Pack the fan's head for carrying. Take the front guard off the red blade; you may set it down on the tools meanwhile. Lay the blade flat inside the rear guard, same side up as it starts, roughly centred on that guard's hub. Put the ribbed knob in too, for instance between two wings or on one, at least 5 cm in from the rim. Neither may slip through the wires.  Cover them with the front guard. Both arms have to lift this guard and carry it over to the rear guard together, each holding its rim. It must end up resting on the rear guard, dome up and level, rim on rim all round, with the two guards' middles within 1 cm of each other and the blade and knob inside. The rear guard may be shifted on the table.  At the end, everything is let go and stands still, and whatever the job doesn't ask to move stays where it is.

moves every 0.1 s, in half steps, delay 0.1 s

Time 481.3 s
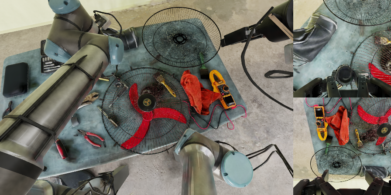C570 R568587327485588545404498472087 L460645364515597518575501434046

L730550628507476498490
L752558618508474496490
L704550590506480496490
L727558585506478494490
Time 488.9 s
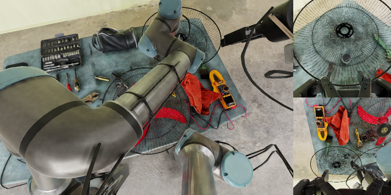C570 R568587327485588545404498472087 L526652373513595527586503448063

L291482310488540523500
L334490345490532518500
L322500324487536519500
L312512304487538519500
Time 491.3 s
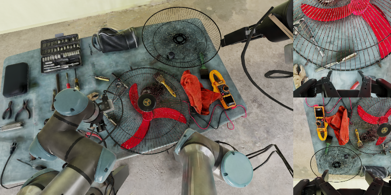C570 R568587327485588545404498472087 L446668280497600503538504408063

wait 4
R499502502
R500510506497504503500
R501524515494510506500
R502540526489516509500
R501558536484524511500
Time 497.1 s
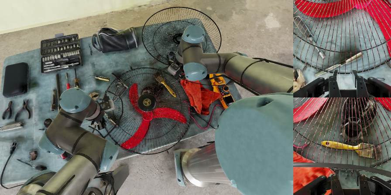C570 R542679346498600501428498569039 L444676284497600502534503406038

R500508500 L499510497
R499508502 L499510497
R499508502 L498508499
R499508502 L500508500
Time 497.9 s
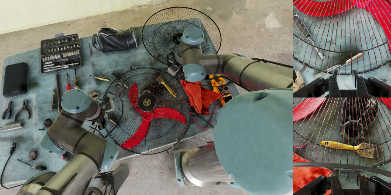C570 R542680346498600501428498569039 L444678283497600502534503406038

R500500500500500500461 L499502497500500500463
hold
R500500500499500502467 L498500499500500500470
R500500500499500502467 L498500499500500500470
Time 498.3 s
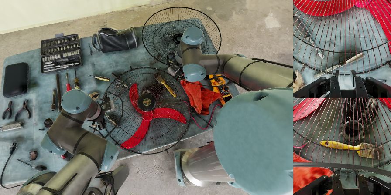C570 R542680346498600501428498569033 L444678283497600502534503406031

R500500500499500502467 L498500499500500500470
hold
hold
hold
hold
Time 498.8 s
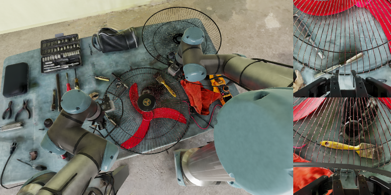C570 R542681346497600500428497569033 L444678283497600502534503406031

hold
R500482500 L501484498
R500466500 L501466498
R487444500 L487446500
R473426504 L474428502
R444418503 L445422501
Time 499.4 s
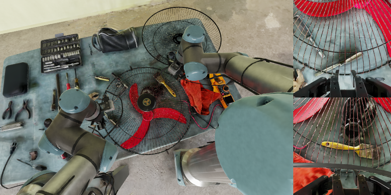C570 R541677345497600500428498569033 L444674283497600502534502406031

R420416501501500498490 L420420501
R401416501 L399420499499500497490
R388418501 L389422499
R382418499501500496490 L382422499
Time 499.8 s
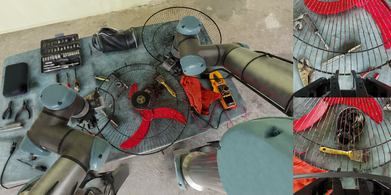C570 R531667346497600500428498569033 L434665283498600501534502406031

R380418501 L379422498
R378418500 L377422498
R376418499499500496490 L377422498
R395434499 L396436497499500497490
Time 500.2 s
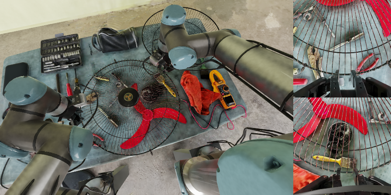C570 R517657346498600500428499569033 L419656283498600501534501406031

R414448499 L414450499
R433462499 L431462499
R443470500 L443470500
R449474500 L449474500
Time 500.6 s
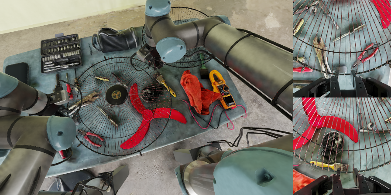C570 R506651345499600499428500569033 L409650283499600500534501406031

R453476502 L452476499
R462482500 L462480500
R462488500 L460488500
R460494500 L460494500
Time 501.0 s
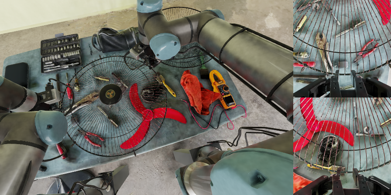C570 R501649345499600499428500569033 L404648283500600500534501406031

R458500501 L456500500
R453502502 L452502499
R451504501 L451504501
R451506501 L449504500
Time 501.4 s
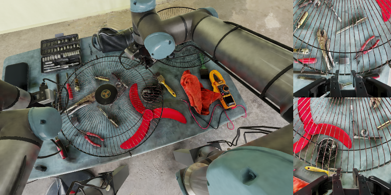C570 R496649345500600499428500569033 L399648283500600500534500406031

R451506501 L449504500
R455506502 L453504502
R455508502 L454506500
R455510502 L454510500
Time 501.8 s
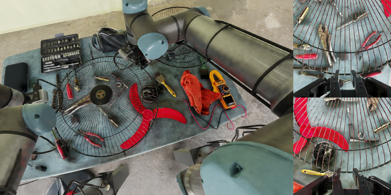C570 R490649345500600499428500569033 L393649283500600500534500406031

R455514502 L454512500
R455516502 L453514502
R453518502 L453516502
R453518502 L451516501
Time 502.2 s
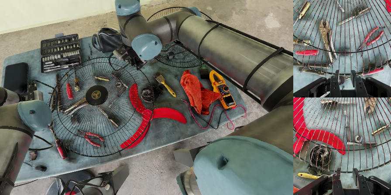C570 R485651345500600499428500569033 L388651282500600500534500406031

R453518502 L451516501
R453518502 L453516502
R455518502 L454516500
R455518502 L454516500
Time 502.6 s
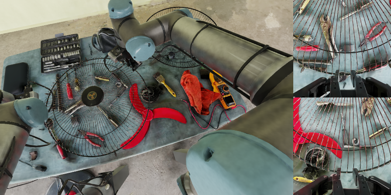C570 R480653345500600499428500569033 L382653282500600500534500406031

R453518502 L454516500
R453518502 L451516501
R453518502 L451516501
R453520502 L451516501
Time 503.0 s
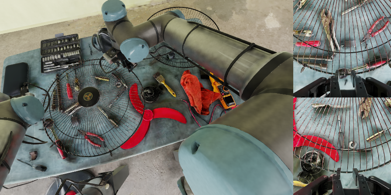C570 R475655345500600499428501569033 L378655282500600500534500406031

R453520502 L451516501
R455518502 L453516502
R455518502 L453516502
R453518502 L454516500
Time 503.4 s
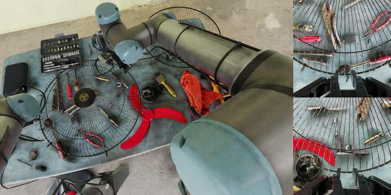C570 R469658345500600499428500569033 L372657282500600500534500406031

R453518502 L452516499
R453520502 L452518499
R453520502 L451518501
R453520502 L451518501
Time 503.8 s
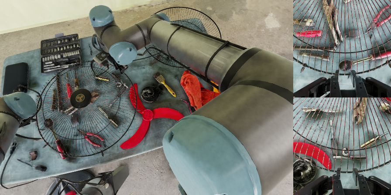C570 R464660345500600499428501569033 L367659282500600500534500406031

R453518502 L451516501
R453518502 L451516501
R453518502 L451516501
R453520502 L452518499
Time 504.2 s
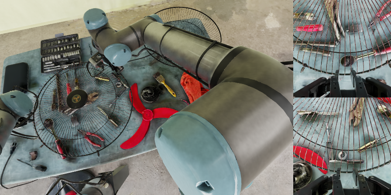C570 R458663345500600499428501569033 L361662282500600500534500406031

R455520502 L452518499
R455520502 L454518500
R458520501 L456518500
R460518502 L458516501
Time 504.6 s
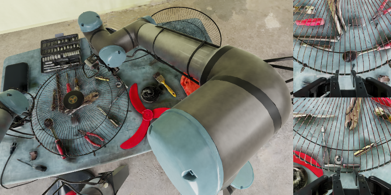C570 R452665345500600499428501569033 L355664282500600500534500406031

R461518502 L460514502
R466516501 L462514500
R468514502 L466512501
R476510503 L475508500
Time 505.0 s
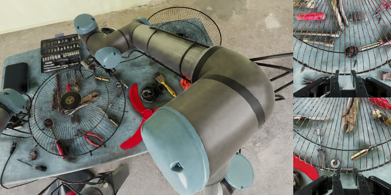C570 R448667344500600499428501569033 L351666282500600500534500406031

R482512503 L481510500
R487514502 L485512501
R489516501 L487514500
R491518501 L487514500
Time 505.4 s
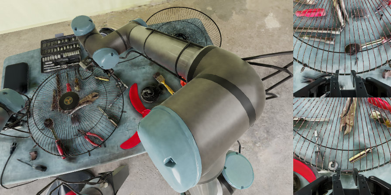C570 R446669345500600499428501569033 L349668282500600500534500406031

R491518501 L489514501
R491516501 L489514501
R493516502 L491514501
R493514502 L492512499
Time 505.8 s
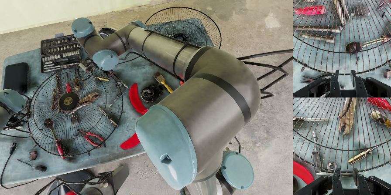C570 R445671345500600499428500569033 L348670282500600500534500406031

R495512503 L494512500
R496512501 L494510500
R496510501 L494510500
R496510501 L494508500
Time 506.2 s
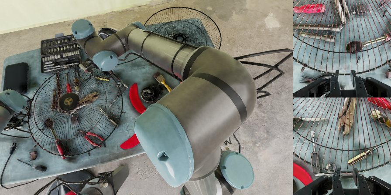C570 R444672345500600499428500569033 L347671282500600500534501406031

R496510501 L494508500
R496510501 L494508498
R497508501 L494508498
R497508501 L496508499
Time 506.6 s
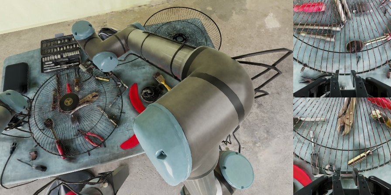C570 R444673345500600499428500569033 L347672282500600500534501406031

R497508501 L496506501
R497508501 L496506501
R496510501 L494506500
R496510501 L494506500
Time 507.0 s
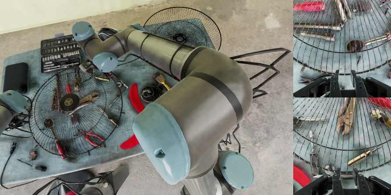C570 R444674345500600499428500569033 L347673282500600500534501406031

R496508501 L494506498
R497506501 L496504499
R497504501 L496502499
hold
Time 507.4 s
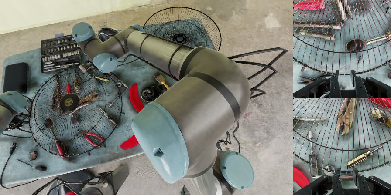C570 R443675344500600499428500569033 L346674282500600500534501406031

hold
hold
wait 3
R502498501500500500514 L498500499500500500514
R502498501500500500505 L500498500500500500505
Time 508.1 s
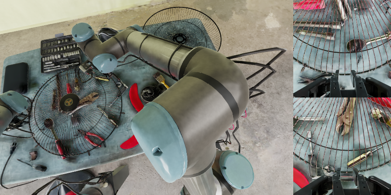C570 R443675345500600499428500569033 L346674282500600501534501406031

R502498501500500500505 L500498500500500500505
R502496501500500500505 L500498500500500500505
hold
R501496498 L499496502
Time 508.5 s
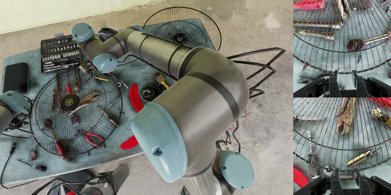C570 R443675345500600500428500569038 L346674282500600500534500406036

R501490498 L499490502
R499482497 L499482502
R498472499 L499472502
R500466500 L499466502
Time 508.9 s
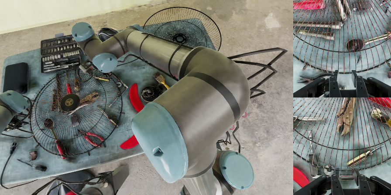C570 R443674345500600499428500569038 L346673282500600500534500406036

R503464497500500500540 L495468503502500492527
R507462492500500500540 L491472503505502485527
R510464489500500500540 L487476502507502479527
R509470490500500500540 L487482502506502481526
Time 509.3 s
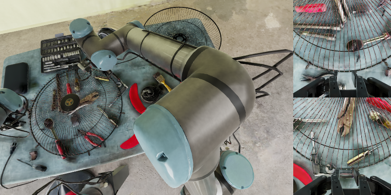C570 R444670344500600499428500569045 L345669282502600501534500406044

R510474489500500500525 L487486502507502479511
R512478489500500500509 L487488502507502479500
R512478489 L487490502507502479500
R512480489 L487490502507502479500
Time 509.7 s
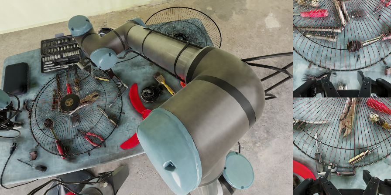C570 R445667343500600499428500569078 L344667282511599504533500406063

R509480490 L487490502506502481500
R507486492 L491494501504502487500
R509482490 L485490501507502479500
R512476489 L480484502509504471500
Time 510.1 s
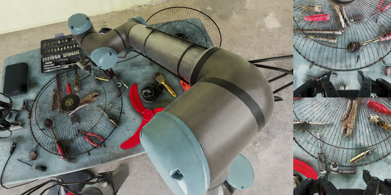C570 R446664342500600499428500569078 L342666282519598506532500405063

R509478490 L480486502509504471500
R509484492 L484486503508504475500
R506488494 L487490502506502481500
R504494495 L491492503505502485500
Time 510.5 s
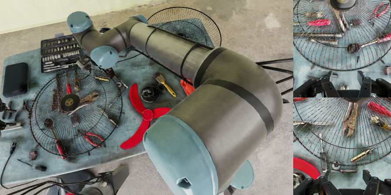C570 R447661341500600499428500569078 L340664282530595509530500405063

R503496497 L493494502504502489500
R503496497 L493496502504502489500
R501498496 L493496502503502490500
R501498496 L493496502503500490500
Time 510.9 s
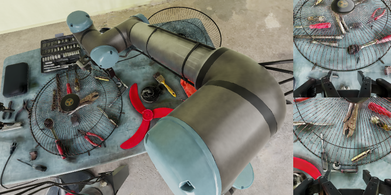C570 R447661341500600499428500569078 L339664283535593510530500404063

R501498496 L493496502503500490500
R501498496 L494496500503500490500
R501496498 L494496500503500490500
L496498501502502492500
